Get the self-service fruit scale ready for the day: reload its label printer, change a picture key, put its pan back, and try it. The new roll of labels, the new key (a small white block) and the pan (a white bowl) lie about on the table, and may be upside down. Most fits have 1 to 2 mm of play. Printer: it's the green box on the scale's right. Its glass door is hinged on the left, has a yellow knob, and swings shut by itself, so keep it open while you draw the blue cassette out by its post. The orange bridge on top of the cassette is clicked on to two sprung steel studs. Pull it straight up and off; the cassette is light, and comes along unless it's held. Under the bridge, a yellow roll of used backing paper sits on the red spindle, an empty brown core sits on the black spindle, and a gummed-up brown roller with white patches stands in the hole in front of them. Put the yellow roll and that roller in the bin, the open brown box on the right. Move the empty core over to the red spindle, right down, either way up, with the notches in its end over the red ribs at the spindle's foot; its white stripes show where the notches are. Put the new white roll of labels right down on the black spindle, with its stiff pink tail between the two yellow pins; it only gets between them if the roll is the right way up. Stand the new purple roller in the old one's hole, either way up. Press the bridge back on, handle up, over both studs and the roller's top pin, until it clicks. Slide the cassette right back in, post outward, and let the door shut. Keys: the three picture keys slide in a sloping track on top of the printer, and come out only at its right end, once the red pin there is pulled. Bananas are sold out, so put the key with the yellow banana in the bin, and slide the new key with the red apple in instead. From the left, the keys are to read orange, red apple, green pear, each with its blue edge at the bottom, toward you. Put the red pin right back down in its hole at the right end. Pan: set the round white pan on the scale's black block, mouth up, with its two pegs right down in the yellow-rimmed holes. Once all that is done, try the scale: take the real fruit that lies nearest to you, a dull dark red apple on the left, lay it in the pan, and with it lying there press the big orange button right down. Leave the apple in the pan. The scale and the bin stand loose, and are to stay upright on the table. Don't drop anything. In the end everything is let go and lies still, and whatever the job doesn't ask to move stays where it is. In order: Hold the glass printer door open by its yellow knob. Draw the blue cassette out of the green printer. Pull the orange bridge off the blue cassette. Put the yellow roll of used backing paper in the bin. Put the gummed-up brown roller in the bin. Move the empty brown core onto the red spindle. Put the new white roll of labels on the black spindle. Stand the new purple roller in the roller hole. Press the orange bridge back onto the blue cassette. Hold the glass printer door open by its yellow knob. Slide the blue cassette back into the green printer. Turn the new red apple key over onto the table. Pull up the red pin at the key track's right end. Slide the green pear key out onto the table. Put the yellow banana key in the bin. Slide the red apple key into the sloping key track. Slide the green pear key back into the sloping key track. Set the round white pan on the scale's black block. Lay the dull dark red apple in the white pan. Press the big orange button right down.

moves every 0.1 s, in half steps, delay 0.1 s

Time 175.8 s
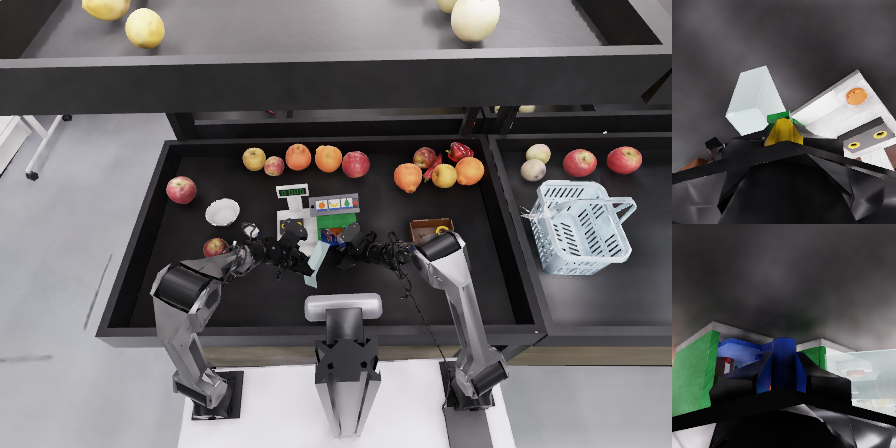C557 R496760397442565549435499424021 L470742376530589535423502563017

R501504516
R501504516
R501504516
R501504516
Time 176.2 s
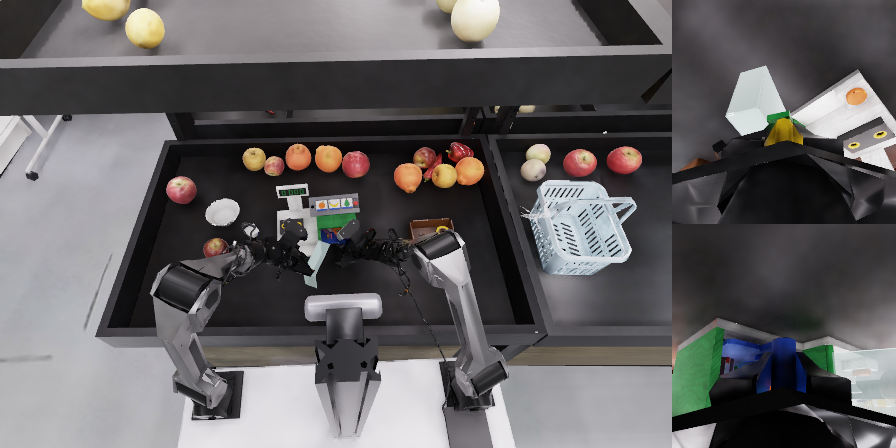C557 R496760400442565549435499424021 L470742376530589535423502563017

R501502516
R502504517
R501504516
R502504511
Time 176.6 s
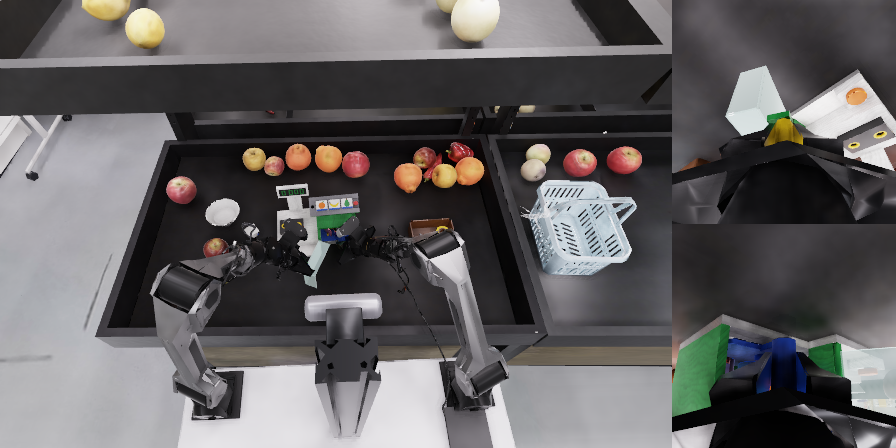C557 R496760402442565549435499424021 L470742376530589535423502563017

R501504506
R502504504
R502504504
R501504506
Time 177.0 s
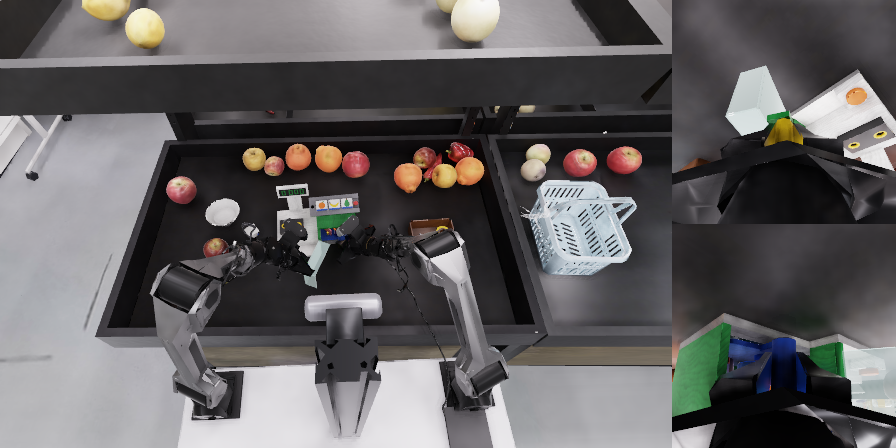C557 R496760402442565548435499424021 L470742376530589535423502563017

R501504506
R502502504
R500500500500500500490
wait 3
R500500500500500500517
R500500500500500500517
R500500500500500500514
R502504497
R502504497
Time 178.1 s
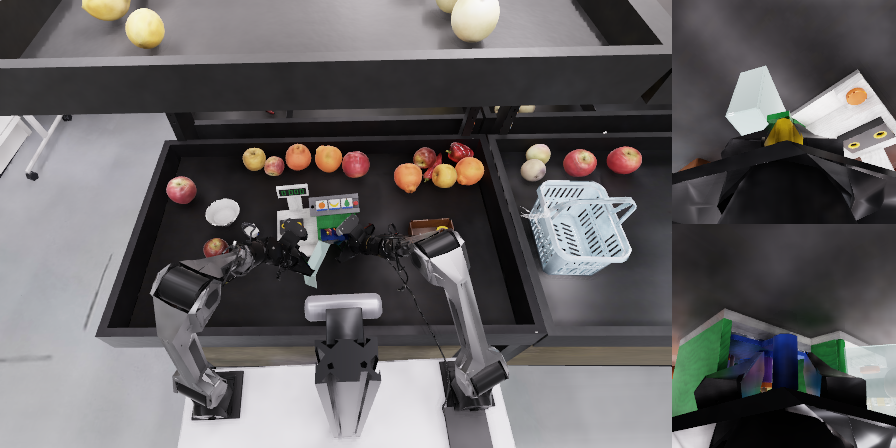C557 R496759403441565549435499424036 L470742376530589535423502563017

R502504497
R502504497
R522486481
R538468466
R538462469
R546452475
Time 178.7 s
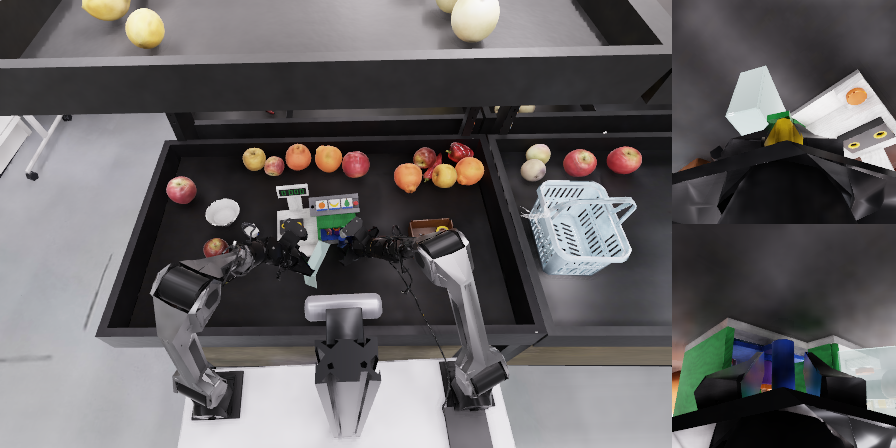C557 R500757399442566548435498424036 L470742376530589535423502563017

R556450475
R559456474501500498500
R567464478
R573470482500504500500
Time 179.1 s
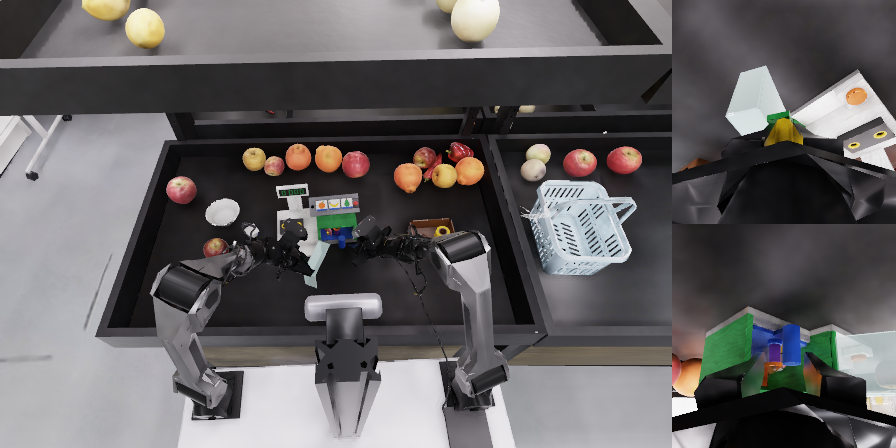C557 R509749395442566548435499424036 L470742376530589535423502563017

R579474482
R582476484
R582476481498502499500
R582478481
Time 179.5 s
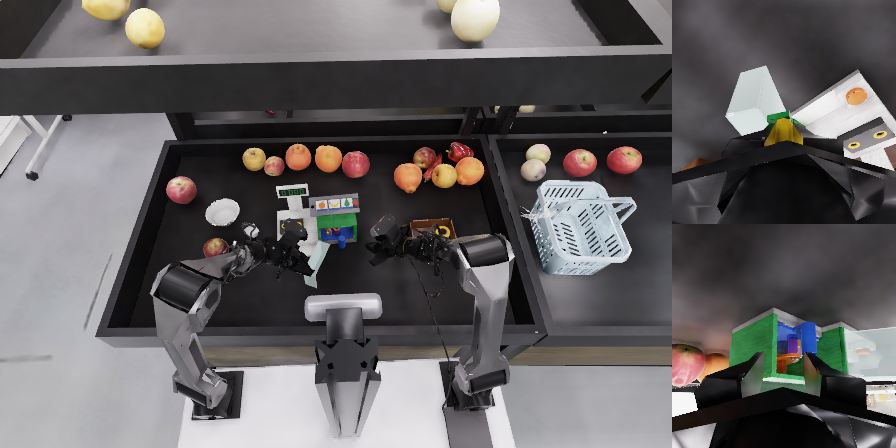C557 R523744393443565550434500425036 L470742376530589535423502563017

R581480478
R583482480496504499500
R581484478496504499500
R554494485
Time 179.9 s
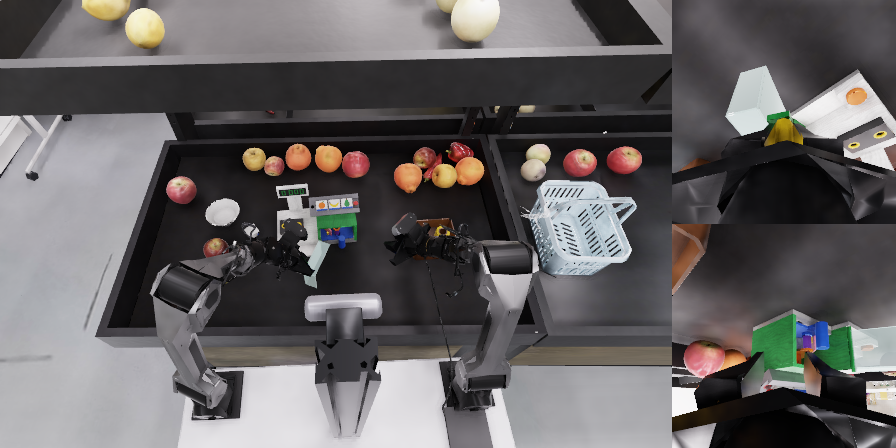C557 R534739391443565551434500425036 L470742376530589535423502563017

R526504489
R507510490
R502512491
R502512494
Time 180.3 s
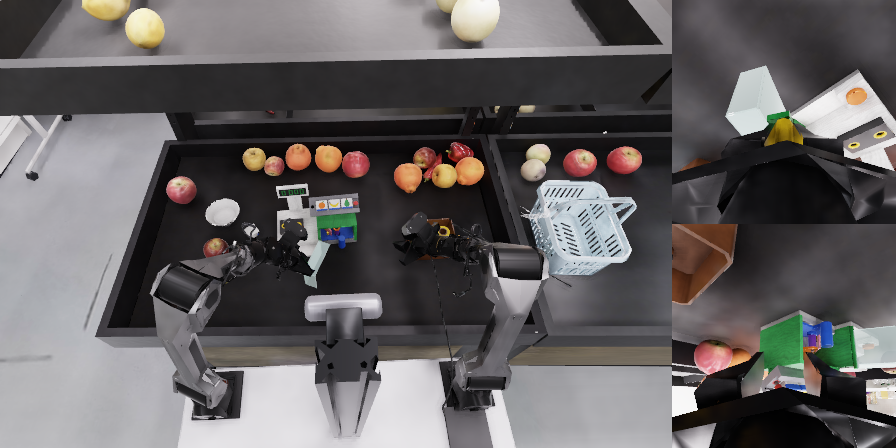C557 R539738390443565551434500425036 L470742376530589535423502563017

R504512495
R502510497
R504508498
R503508500
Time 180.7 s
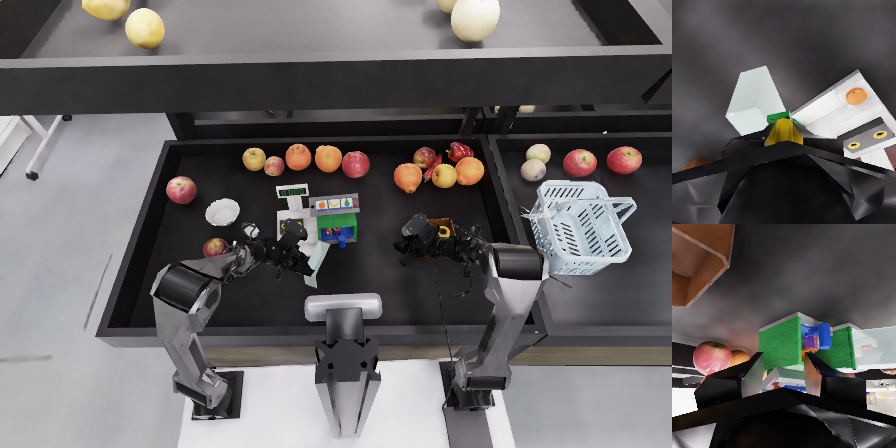C557 R539738390443565550434499425036 L470742376530589535423502563017

R503506500
R502506501
R502504501
R503504500
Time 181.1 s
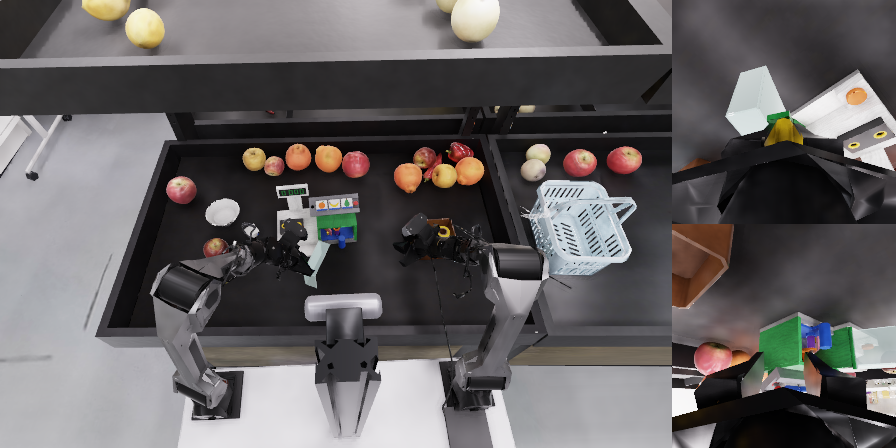C557 R539738390443565551433499426036 L470742376530589535423502563017

R503504500
R502504501
hold
L527500488
L555500476
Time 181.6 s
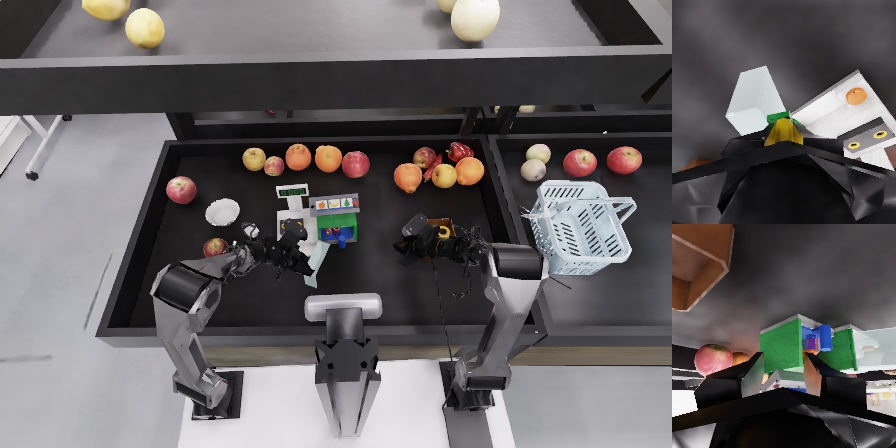C557 R539739390443565550433499426036 L470742376530589535422502563017

L551498478
L561498486501498498500
L572498491
L559498494
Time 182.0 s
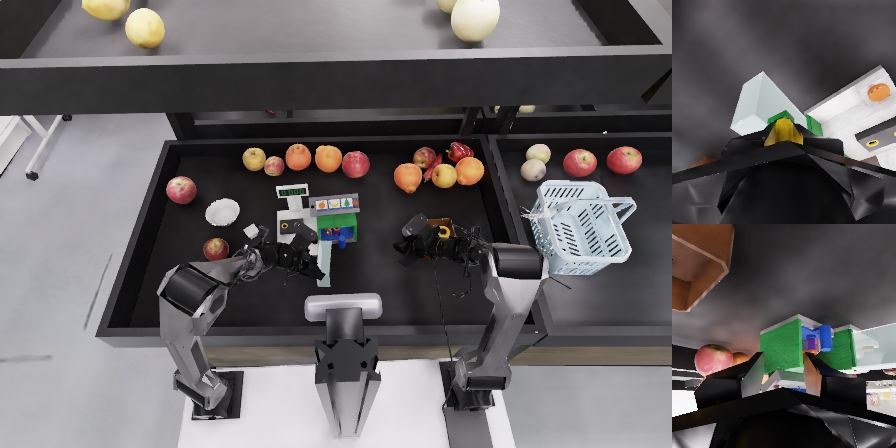C557 R539739390443565550433499426036 L480742373530589534422502563017

L564498505502498497500
L570498513
L558498513
L556496525
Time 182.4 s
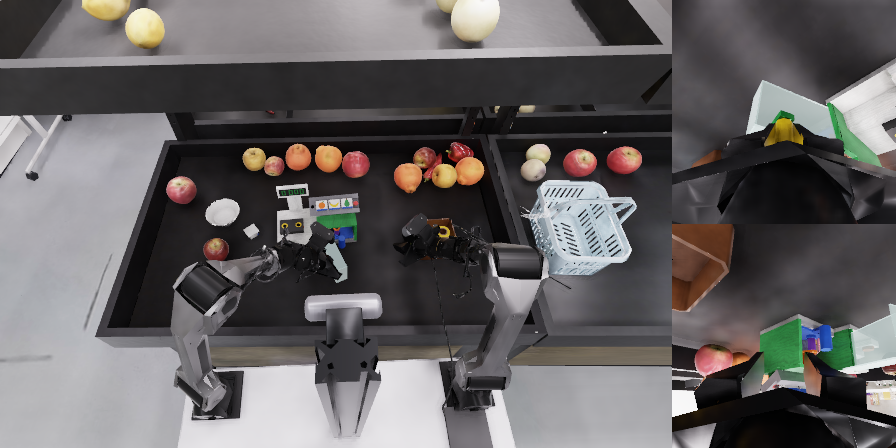C557 R539739390443565550433499426036 L491742375531588535422503562017

L561496536
L547496530
L541496538503498500500
L538496543
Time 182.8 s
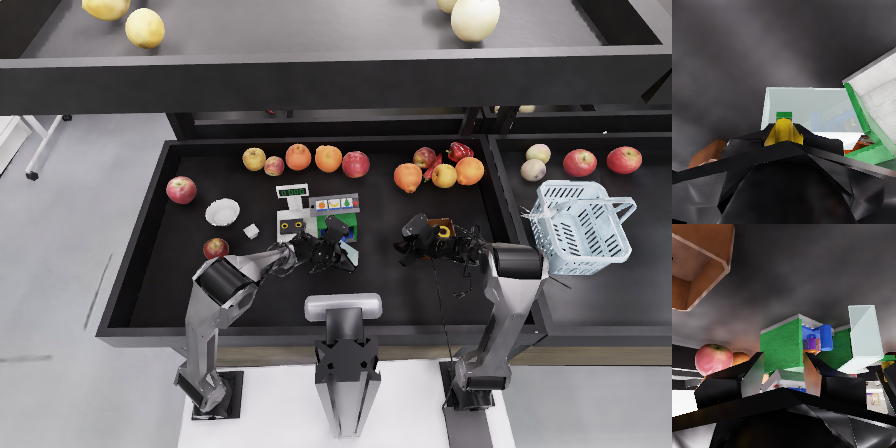C557 R539739390443565550433499426036 L499742380531588536421503562017

L533496542
L524496538
L518496533503500500500
L512496524
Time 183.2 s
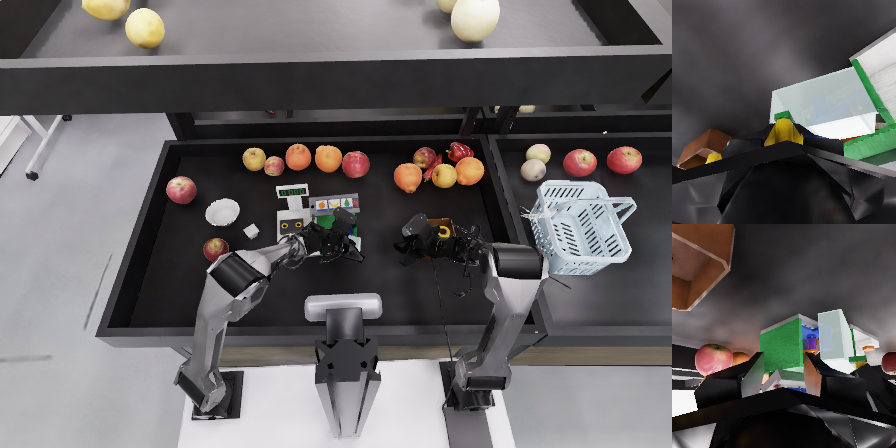C557 R539739390443565550433499426036 L504742388531587537421503561017

L508496519
L507496518
L505496516
L504496508
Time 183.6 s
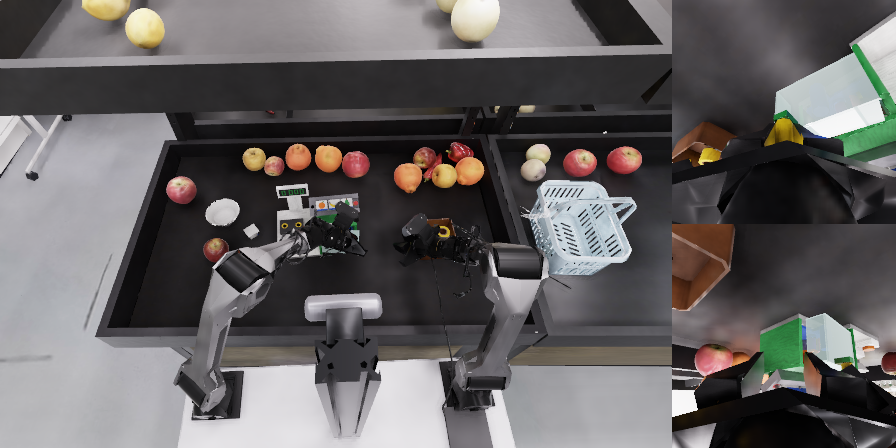C557 R539739390443565550433499426036 L505742392532587538420503560017

L504496505
L504496508
L504496511
L504496508
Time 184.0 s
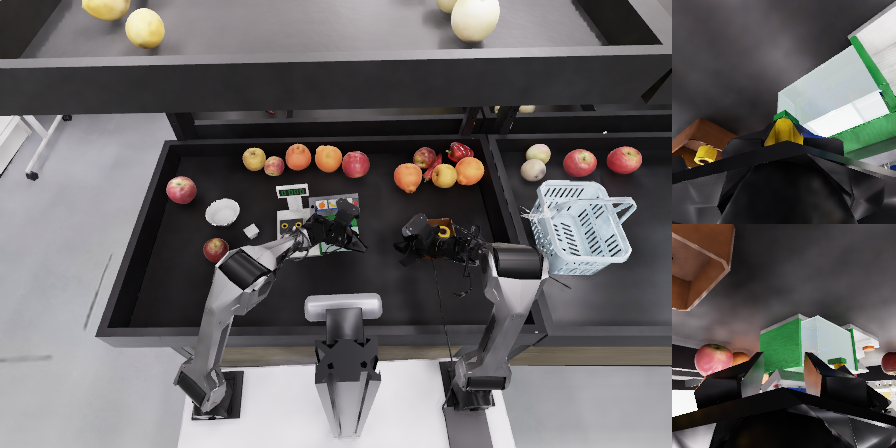C557 R539739390443565550433499426036 L505742394531587538420503560017

L503496502
L503496500
L503496500
L503496500
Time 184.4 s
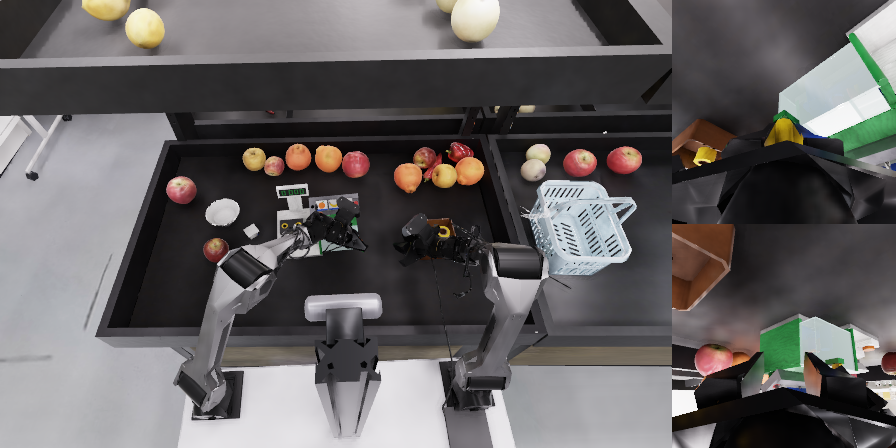C557 R539739390443565550433499426036 L505742395531588537421502561017

L503496500
L503496500
L503496500
L503496500
L503496500
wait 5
L503498500501500498519
L502498501501500498519
L502498501500500500511
hold
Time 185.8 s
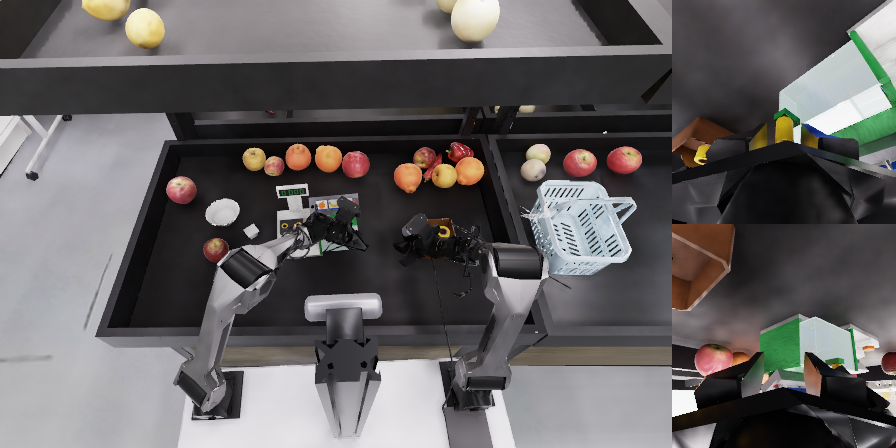C557 R539739390443565550433499426036 L506742395532587538421502561036

hold
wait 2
R484468468512492504500 L498468499
R470436437526486509500 L498436499
R462422424533482512500 L482432504502502501500
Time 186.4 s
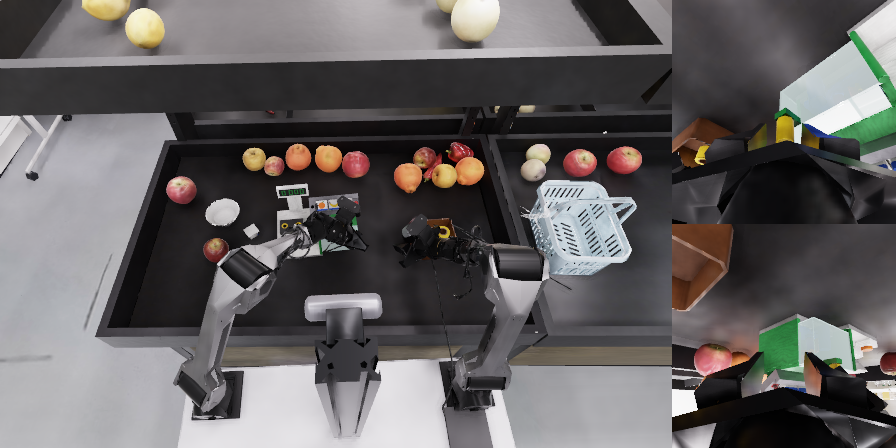C557 R538736386442563551434501425036 L506740394531588536421503561036

R457418430535480514500 L468440509502502501500
R460422437532482514500 L455456514500504503500
R468444456522488511500 L463472512
R469446454522488511500 L451490516498502503500
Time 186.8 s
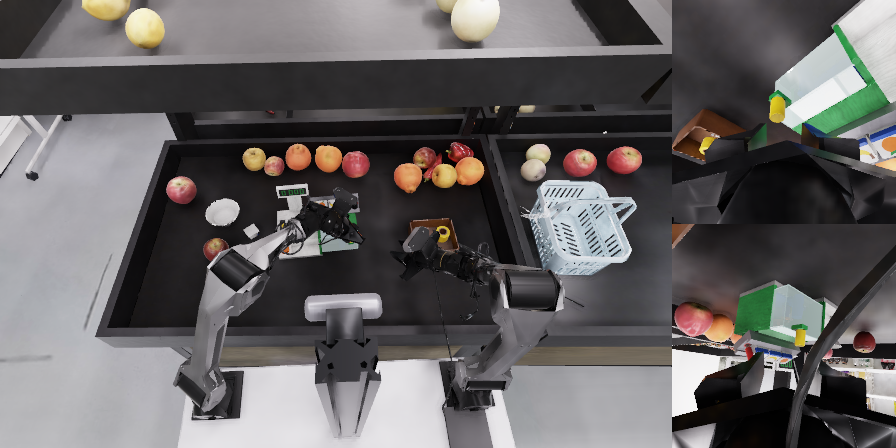C557 R534726377435553555440510420036 L502733395531588536422502563036

R467442448523486512500 L436502519498504503500
R463436440526484515500 L423510520496506505500
R460432437528482516506 L413516520494506505500
R461432438528482516506 L411520518492506507500
